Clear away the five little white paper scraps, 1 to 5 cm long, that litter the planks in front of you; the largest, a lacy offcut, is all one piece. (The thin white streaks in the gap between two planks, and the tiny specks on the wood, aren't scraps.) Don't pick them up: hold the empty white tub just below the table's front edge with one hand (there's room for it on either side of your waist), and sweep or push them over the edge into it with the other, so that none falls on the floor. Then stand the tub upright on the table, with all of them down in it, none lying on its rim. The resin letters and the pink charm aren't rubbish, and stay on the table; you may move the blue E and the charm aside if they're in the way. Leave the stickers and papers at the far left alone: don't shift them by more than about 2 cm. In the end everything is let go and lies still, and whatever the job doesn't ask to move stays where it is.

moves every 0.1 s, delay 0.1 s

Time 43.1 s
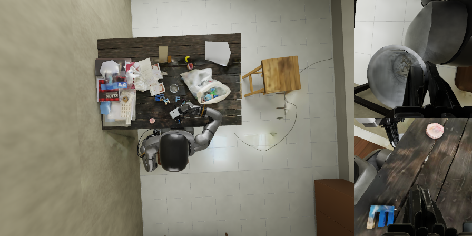C590 R490697256439571465451501587000e561655255 L462730222543582537519532407007e455665174

R499497503
R499498502
hold
hold
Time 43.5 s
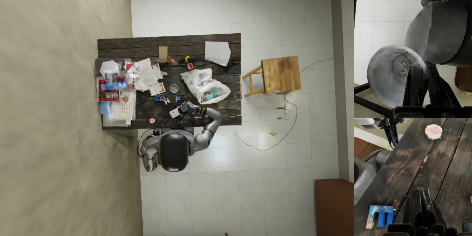C590 R489696257438570465451501587000e561654255 L462730222543582537519532407007e455664174

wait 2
L500499493
L500499486
L500499480
L499500477
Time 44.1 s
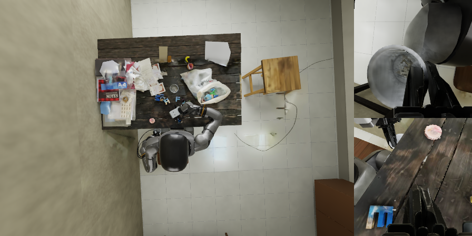C590 R489696257438570465452501587000e561654255 L462730220543582538520533408007e455663173

L499481482496501500494
L499463488493501500494
L498448500494500500494
L496447506494499500494
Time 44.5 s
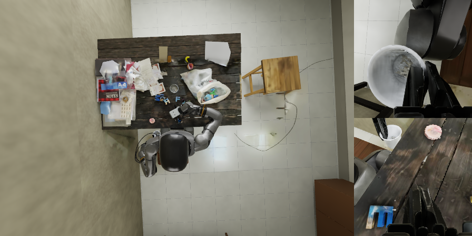C590 R489696257438570465452501588000e561654255 L462722213543585532518526405007e456655170

L495448507494500500494
L494450507495499499494
L485464516497501500494
L477476524498503500494
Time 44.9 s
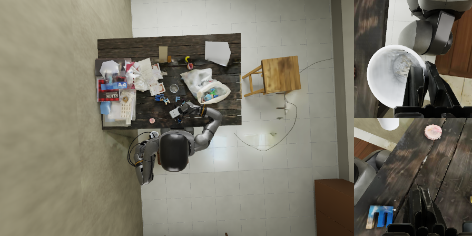C590 R489696257438570465452501587000e561654255 L459705214543587524517518403007e452641169

L468489532500504500494
L463495535500504500494
L459500536500503501494
L458500536500503501494
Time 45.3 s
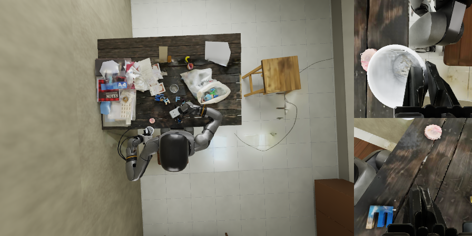C590 R489696257438570465452501587000e561654255 L450701224546587519508517402007e438641176

L460502533500502500494
L463503531500503500494
L475507519
L484510511
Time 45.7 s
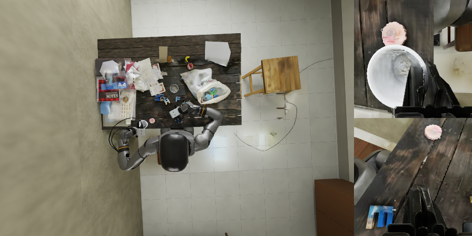C590 R489696257438570465452501587000e561654255 L437702236546587515501517401007e427645188

L492511504
L494511503
L495507501
L496503501
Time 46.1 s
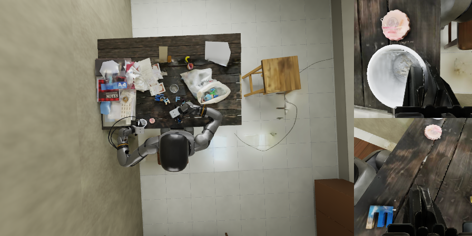C590 R489696257438570465452501587000e561654255 L435706237548587515502516401007e425647191

L496501501
L496501501
L496501501
L496501501
L496500501
L497500501
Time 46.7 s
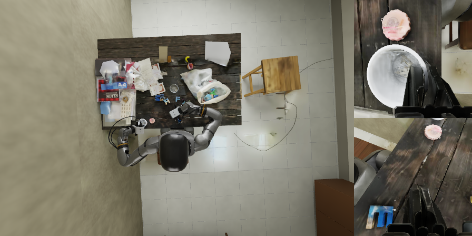C590 R489696257438570465452501587000e561654255 L435706238548587516502517401007e425648191

L498500501
L498500501
hold
hold
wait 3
